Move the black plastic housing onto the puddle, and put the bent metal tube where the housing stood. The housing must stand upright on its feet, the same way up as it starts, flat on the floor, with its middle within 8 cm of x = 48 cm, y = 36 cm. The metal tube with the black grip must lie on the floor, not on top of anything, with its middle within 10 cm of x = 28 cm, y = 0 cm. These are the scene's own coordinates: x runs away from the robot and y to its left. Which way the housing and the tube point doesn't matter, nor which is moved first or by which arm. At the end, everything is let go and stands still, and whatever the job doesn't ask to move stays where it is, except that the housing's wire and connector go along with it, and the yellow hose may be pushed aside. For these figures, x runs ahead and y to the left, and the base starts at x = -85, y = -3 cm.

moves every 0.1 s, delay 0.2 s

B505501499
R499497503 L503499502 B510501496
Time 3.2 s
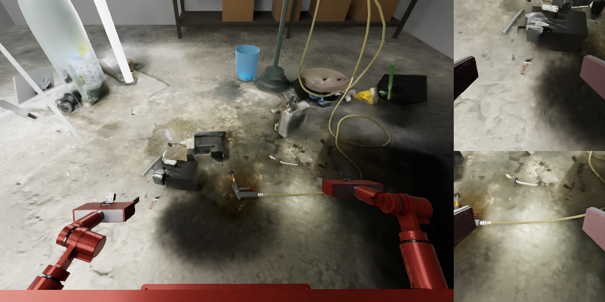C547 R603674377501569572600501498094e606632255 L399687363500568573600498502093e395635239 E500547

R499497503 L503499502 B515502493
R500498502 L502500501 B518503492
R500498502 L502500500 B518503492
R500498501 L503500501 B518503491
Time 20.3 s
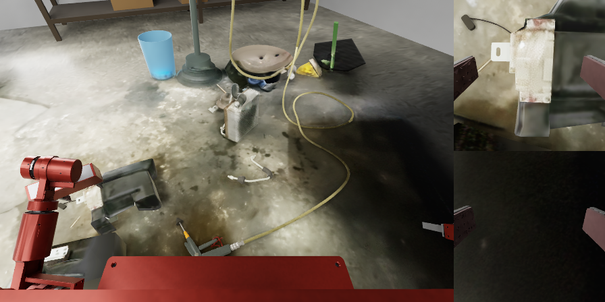C547 R683678332503583556600500495094e649613229 L376660354478590538586500551094e402628270 E500547

Re502503500 Le500503503
Re502503500 Le500503503
Re502503500 Le500503503
Re502502500 Le500503503
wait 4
L500507502500500500493
L500513503500500501493
L500518503
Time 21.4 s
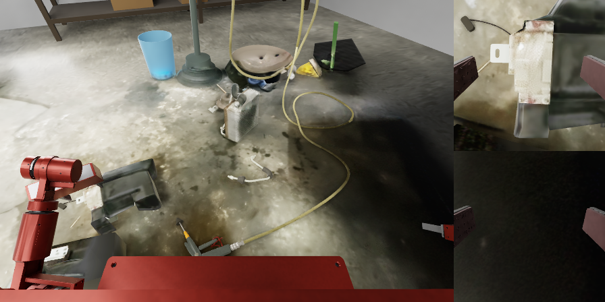C547 R683679332503583555600500495094e649613229 L377661355478590538586500551090e402628269 E500547

L500522503499501500500
L500518501
L501513500
L500507500
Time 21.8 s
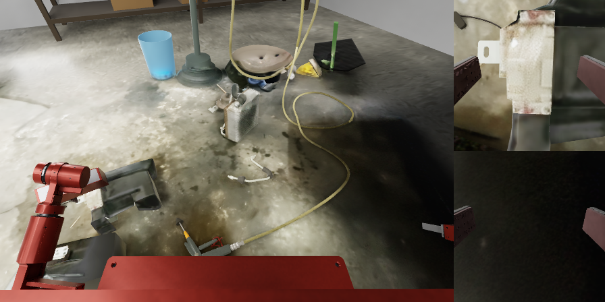C547 R683679332503583555600500495094e649613229 L377669356478590537587501550088e402629267 E500547

hold
hold
hold
L500502500
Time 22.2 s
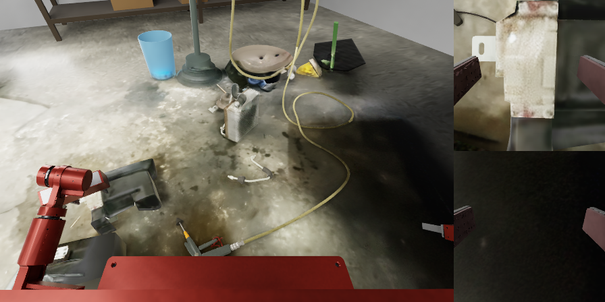C547 R683679332503583555600500495094e649613229 L377671356478590537587501550088e401629266 E500547

L500504500
L500504500
L500504500
L500505500
L500505500
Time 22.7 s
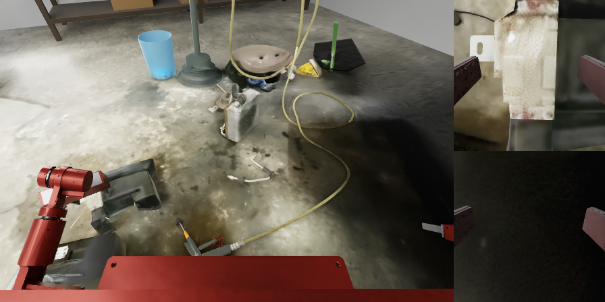C547 R683679332503583555600500495094e649613229 L377672356478590538587501550087e401629266 E500547

L500505500
L500500500
L500500500
L500501500
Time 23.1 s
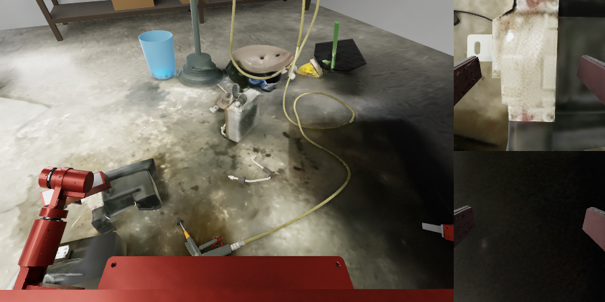C547 R683679332503583555600500495094e649613229 L378672357478590538587500549087e402629266 E500547

L500500499
L500499498
L500500499
hold
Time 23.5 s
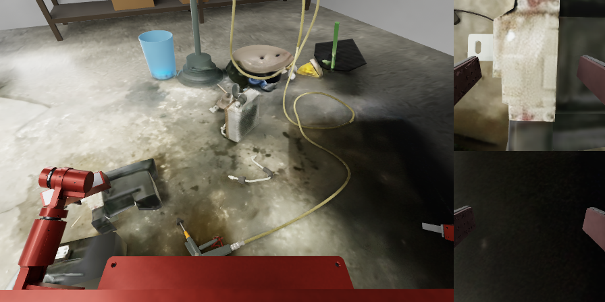C547 R683679332503583555600500495094e649613229 L377672356478590538586500550087e402629266 E500547

hold
L500501500500501500460
L500501500500501500460
L500501500500500500460
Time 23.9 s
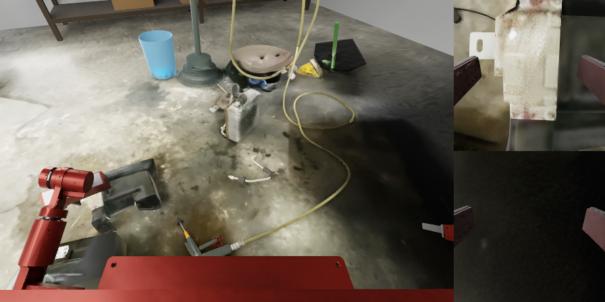C547 R683679332503583555600500495094e649613229 L377672356478590538587500550064e401629266 E500547

L501501500500500500460
L501500500500500500460
L500500500500500500460
hold
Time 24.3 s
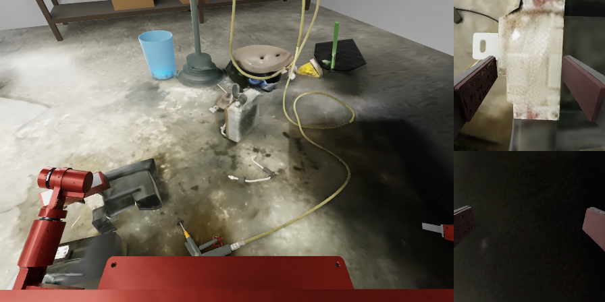C547 R683679332503583555600500495094e649613229 L377672356478590538586501550057e401629266 E500547

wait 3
L500497500
L500493500
L498485500
L496478501
L483477506
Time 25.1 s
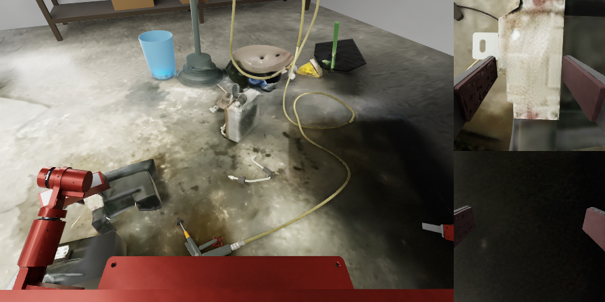C547 R683679332503583555600500495094e649613229 L377670354478591536587502548057e400629267 E500547

L470477508
L456484511501497500490
L449493513501496500490
L446497512501495500490
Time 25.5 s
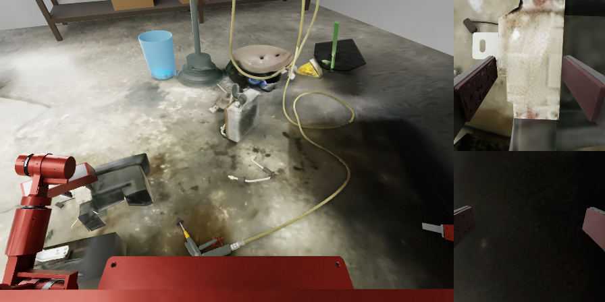C547 R683679332503583555600500495094e649613229 L365662358478591536587501550057e394625273 E500547

L446498513501494500490
L446498513500494500490
L446497513501494500490
L446496513501494500490
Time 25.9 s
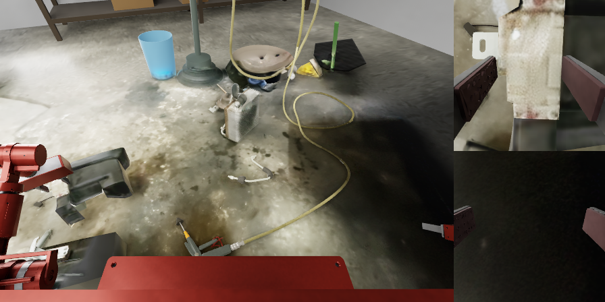C547 R683679332503583555600500495094e649613229 L342662362475591534583502556057e382619278 E500547

L446497513501494500490
L446497514501495500490
L446497513501496500490
L454503512501497500490
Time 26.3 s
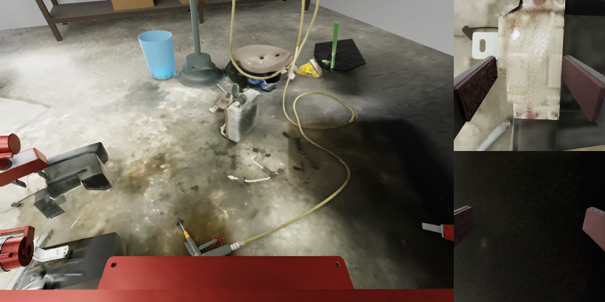C547 R683679332503583555600500495094e649613229 L319662368472591532578502562057e370609285 E500547

L463510510
L478516506
L490518504
L496516502
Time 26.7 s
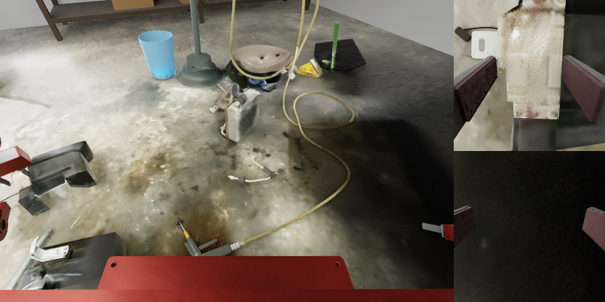C547 R683679332503583555600500495094e649613229 L302667371472591532577502564057e363598290 E500547

L499512501
L500508502
L500506501
L500503500
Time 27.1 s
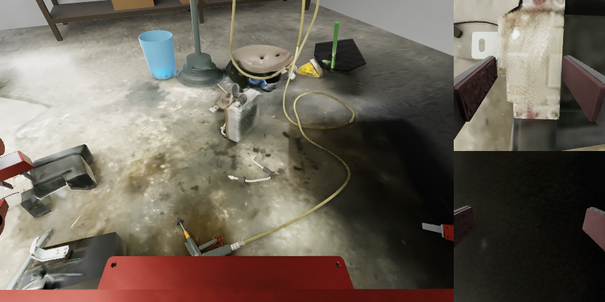C547 R683679332503583555600500495094e649613229 L301672372471590532577501564057e362596291 E500547

hold
hold
hold
L500501501500499500530
L500501501500499500530
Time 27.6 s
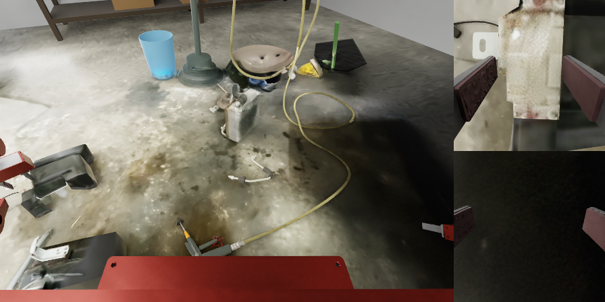C547 R683679332503583555600500495094e649613229 L301672372471590533577501564057e362596291 E500547

L500500500500500500522
hold
hold
hold
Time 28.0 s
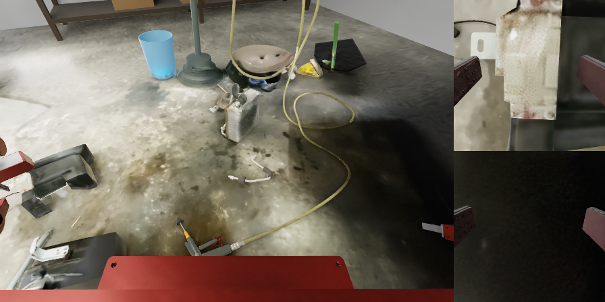C547 R683679332503583555600500495094e649613229 L302672372471590533576501565087e362596292 E500547

hold
L500495500
L501490499
L503478497
L504467495
L504465494
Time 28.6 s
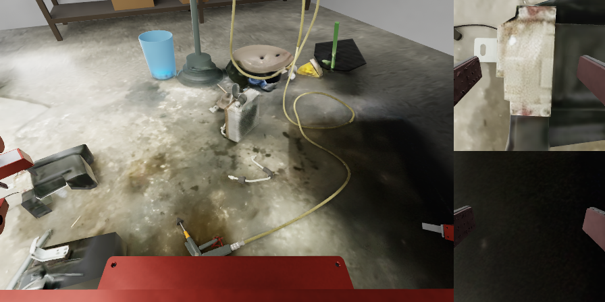C547 R683679332503583555600500495094e649613229 L303664372471590533576501565087e362597290 E500547

L505465493
L504476494
L502486497
L501494498
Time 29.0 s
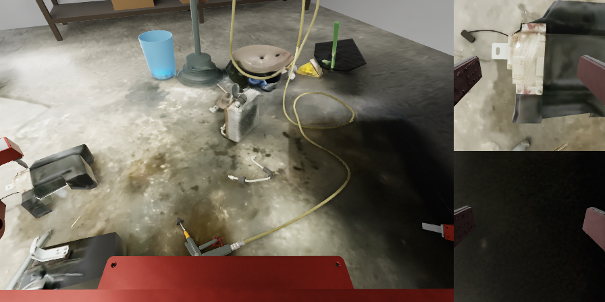C547 R683679332503583555600500495094e649613229 L305651370471590533576500565087e362598289 E500547

hold
hold
hold
B501502505
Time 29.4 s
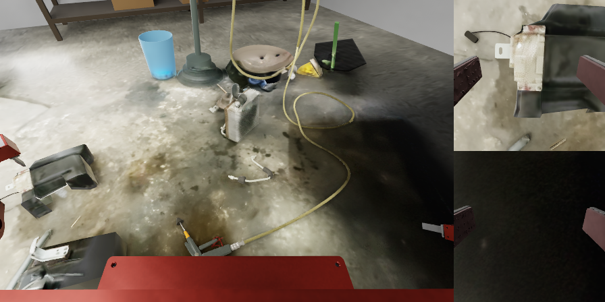C547 R683679332503583555600500495094e649613230 L305651369471590533576500565087e361598288 E500547

B501504511
B501506516
B501507518
B501508520
B501508520
B501509520
